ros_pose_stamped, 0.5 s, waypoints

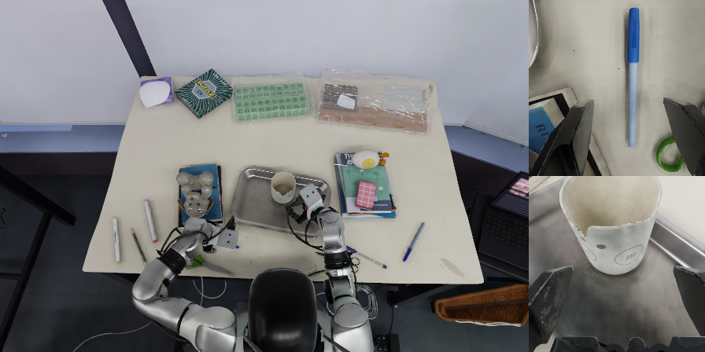R 397 -52 62, 67 51 -54, 59 -81 -3, 80. L 270 196 35, 11 -15 -98, -98 17 -13, 55. Camera -29 23 1052, 45 3 -89, 2 -100 -2
right_pose: {position: {x: 0.3967, y: -0.0515, z: 0.0621}, orientation: {x: -0.836, y: -0.268, z: -0.450, w: 0.160}}
right_gripper: {position: 0.0804}
left_pose: {position: {x: 0.2703, y: 0.1957, z: 0.0351}, orientation: {x: 0.637, y: -0.766, z: 0.091, w: 0.006}}
left_gripper: {position: 0.0547}

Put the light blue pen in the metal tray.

right_pose: {position: {x: 0.3875, y: -0.1189, z: 0.0901}, orientation: {x: -0.851, y: -0.227, z: -0.465, w: 0.090}}
right_gripper: {position: 0.0808}
left_pose: {position: {x: 0.2702, y: 0.1956, z: 0.0338}, orientation: {x: 0.636, y: -0.766, z: 0.092, w: 0.005}}
left_gripper: {position: 0.0378}
